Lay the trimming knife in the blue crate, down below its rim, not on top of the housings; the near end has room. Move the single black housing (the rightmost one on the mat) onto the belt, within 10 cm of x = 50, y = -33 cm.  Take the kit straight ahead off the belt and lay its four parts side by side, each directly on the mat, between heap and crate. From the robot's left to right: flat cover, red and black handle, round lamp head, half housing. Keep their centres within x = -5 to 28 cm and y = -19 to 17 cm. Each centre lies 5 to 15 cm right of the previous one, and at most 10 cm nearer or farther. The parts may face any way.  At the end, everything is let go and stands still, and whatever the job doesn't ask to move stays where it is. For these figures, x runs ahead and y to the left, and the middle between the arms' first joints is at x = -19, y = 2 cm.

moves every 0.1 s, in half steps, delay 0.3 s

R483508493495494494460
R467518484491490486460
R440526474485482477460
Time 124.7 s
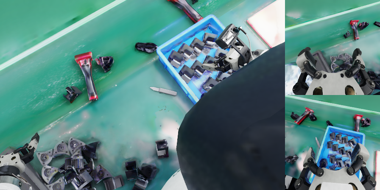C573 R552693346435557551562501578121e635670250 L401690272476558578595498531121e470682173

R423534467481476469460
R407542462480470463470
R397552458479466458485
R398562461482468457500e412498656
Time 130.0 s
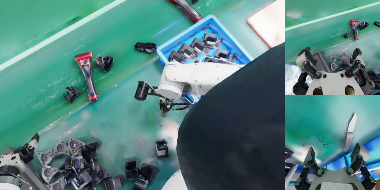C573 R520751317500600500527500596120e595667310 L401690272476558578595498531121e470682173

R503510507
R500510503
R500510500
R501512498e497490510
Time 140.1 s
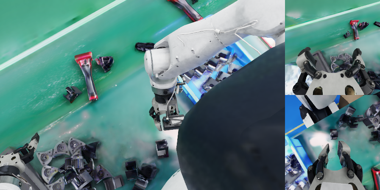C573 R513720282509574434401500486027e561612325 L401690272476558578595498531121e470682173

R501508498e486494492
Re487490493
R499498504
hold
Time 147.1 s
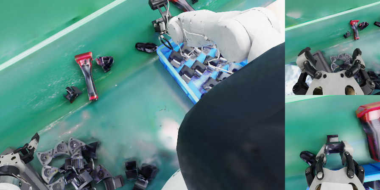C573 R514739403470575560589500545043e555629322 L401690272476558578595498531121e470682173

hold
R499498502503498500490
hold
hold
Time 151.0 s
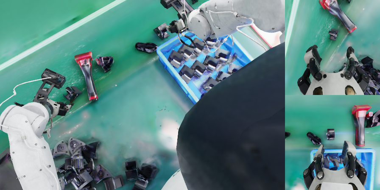C573 R528718389463579550580500559061e566598324 L421723313507586551591516461087e447670207

R603454453506492505500 L492516501
R592462458505494504500e575462482 L496506499
R575470468505494504500e568474485
R562474476504498505500
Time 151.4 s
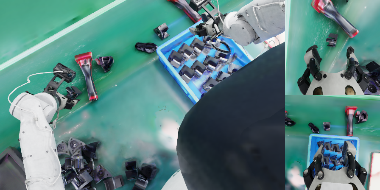C573 R550704377454573550574500567061e581582320 L424730319508588547587517453087e445666215

R543482482503498502500 Le484488495
R532488486502498501500 Le480486493
R517494493 L495500496
R507498500
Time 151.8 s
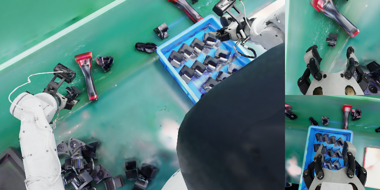C573 R561699371451571550571500570061e590578318 L424730319509588547587517454087e444665215

hold
hold
hold
hold
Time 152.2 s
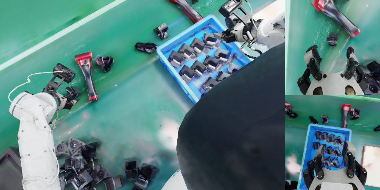C573 R564699370450571550571500571061e592577317 L423730319508588547587517453087e442664215

hold
hold
hold
hold
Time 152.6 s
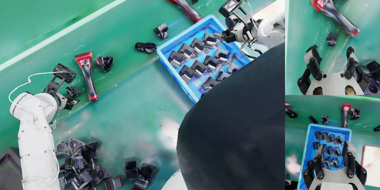C573 R564699370450571550571500570061e592577317 L424730319508588547587517453087e442664215

L500510510500504500500
L502518518500508500500
L503536520499508502500
L502548521499508502500
L501554516
L498552513
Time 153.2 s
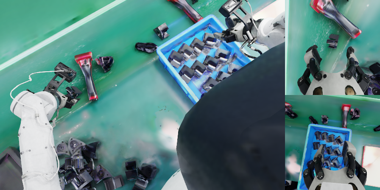C573 R564698370450571550571500570061e592577317 L423733322509587548585518450087e443662219

L499540509
L499530504
L499514502
L500506500
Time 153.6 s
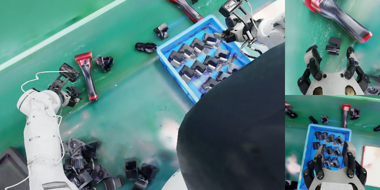C573 R564698370450571550571500570061e592577317 L423742325511587547584518448087e445659227

hold
hold
hold
hold
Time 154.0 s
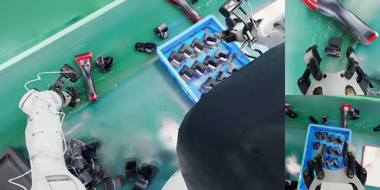C573 R564698370450571550571500570061e592577317 L423745325510588547584518448087e447657230

L501502498500500500460
L501500498500500500460
L500502497500500500460
L500502497501500498460
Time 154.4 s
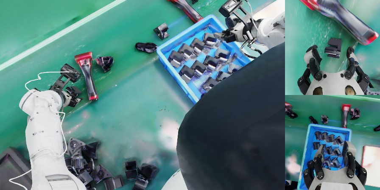C573 R564698370450571550571500570061e592577317 L423745326510588547584518448074e447657231

L500502497500500500460
L500502497498500499460
L500502497498500499460
hold
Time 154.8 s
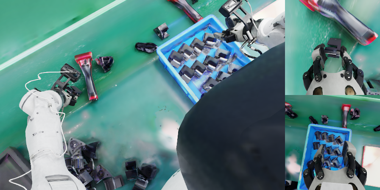C573 R564698370450571550571500570061e592577317 L423745326511587547584518448046e447657230

hold
hold
hold
L502480494
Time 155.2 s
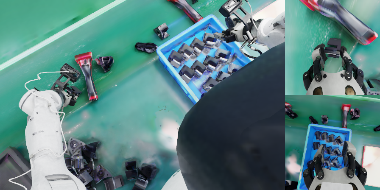C573 R564698370450571550571500570061e592577317 L423745326511588547584517448046e447657230

L501460488
L507426487
L513404485
L549398486506502499490
L581402487e488520445
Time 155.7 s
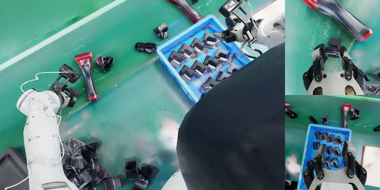C573 R564698370450571550571500570061e592577317 L423738322510589545584516448046e444660223

L618436494504504498490e503522462
L628468497502506501490
L646496499501506496490
L647506505501506496490
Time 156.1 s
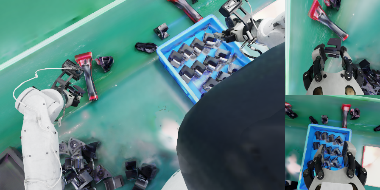C573 R564698370450571550571500570061e592577317 L437721319510588546584517448046e443666213

L641520506
L642524509501504496490
L643528507501504496490
L642528509500504497490
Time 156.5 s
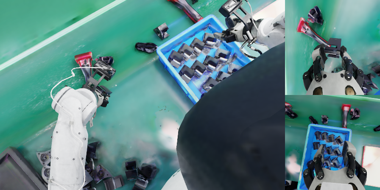C573 R564698370450571550571500570061e592577317 L464723319512588545583516446046e451671212

L640530508500506497490
L635534508500504497490
L617536508
L605536509498504496490
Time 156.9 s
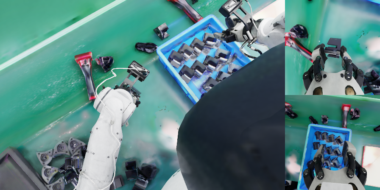C573 R564698370450571550571500570061e592577317 L491729320514588544582515444046e463676216

L580536509
L563534509
L536532509
L519528508
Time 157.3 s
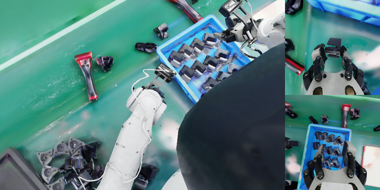C573 R564698370450571550571500570061e592577317 L512737322517589543581513443046e473677220

L504522508
L503512510
L502502511
L501500506
